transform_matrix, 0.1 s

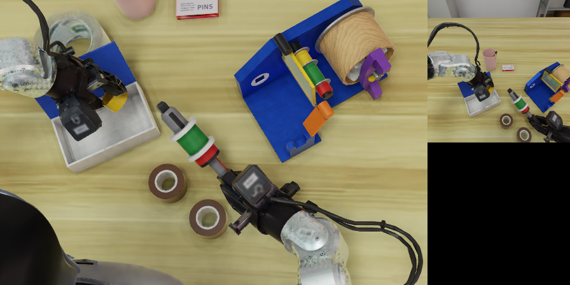R 202 -98 57, 55 68 -48, -75 66 6, 20. L 312 73 99, 14 -36 -92, 33 -86 39, 36. Camera 1 -204 877, 30 15 -94, 6 -99 -14
right matrix: -0.361 -0.752 0.551 0.202 -0.328 0.656 0.680 -0.098 -0.873 0.065 -0.483 0.057; gripper: 0.020
left matrix: 0.934 0.331 0.136 0.312 0.358 -0.861 -0.362 0.073 -0.002 0.386 -0.922 0.099; gripper: 0.036

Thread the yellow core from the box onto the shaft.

right matrix: -0.362 -0.752 0.552 0.202 -0.328 0.656 0.679 -0.098 -0.873 0.065 -0.484 0.056; gripper: 0.000
left matrix: 0.980 0.161 0.121 0.314 0.200 -0.843 -0.499 0.060 0.021 0.513 -0.858 0.112; gripper: 0.033
